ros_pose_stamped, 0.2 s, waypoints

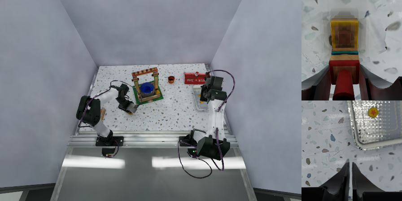R 243 -355 204, 63 -9 -77, -13 -99 1, 3. L 246 199 38, -13 -25 -96, -87 49 -1, 31. Camera -208 -47 932, 51 5 -86, 1 -100 -5
right_pose: {position: {x: 0.2432, y: -0.3552, z: 0.2039}, orientation: {x: 0.939, y: -0.059, z: 0.339, w: 0.025}}
right_gripper: {position: 0.0026}
left_pose: {position: {x: 0.2464, y: 0.1994, z: 0.0376}, orientation: {x: 0.497, y: -0.856, z: 0.077, w: 0.120}}
left_gripper: {position: 0.0312}

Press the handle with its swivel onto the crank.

right_pose: {position: {x: 0.2433, y: -0.3552, z: 0.2041}, orientation: {x: 0.938, y: -0.059, z: 0.339, w: 0.025}}
right_gripper: {position: 0.0024}
left_pose: {position: {x: 0.2472, y: 0.2001, z: 0.0398}, orientation: {x: 0.497, y: -0.856, z: 0.078, w: 0.119}}
left_gripper: {position: 0.0516}
